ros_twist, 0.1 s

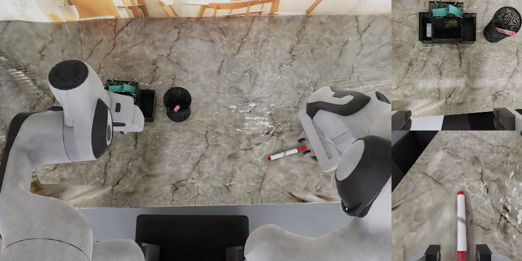R 368 -340 70, -17 46 -87, 94 33 0, 32. L 329 222 292, -2 0 -100, 0 -100 0, 75. Camera 48 -7 1126, 32 1 -95, 3 -100 0

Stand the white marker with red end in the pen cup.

right_twist: {linear: {x: 0.000, y: 0.000, z: 0.000}, angular: {x: 0.00, y: 0.00, z: 0.00}}
right_gripper: {position: 0.033}
left_twist: {linear: {x: 0.000, y: 0.000, z: 0.000}, angular: {x: 0.00, y: 0.00, z: 0.00}}
left_gripper: {position: 0.078}
